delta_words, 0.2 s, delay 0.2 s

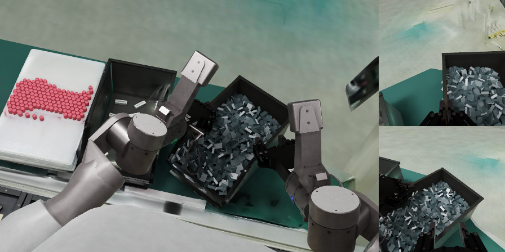R 231 710 497, -15 50 85, 98 -2 18, 39. L 120 747 602, 55 47 69, 78 1 -63, 4. Camera 855, 8 80 59, 99 -10 0

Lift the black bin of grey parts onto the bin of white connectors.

R left 6 up 5 away 13 tipaway 1 cw 17 tipleft 1 open 1 L left 18 up 1 near 14 ccw 15 tipright 1 close 4
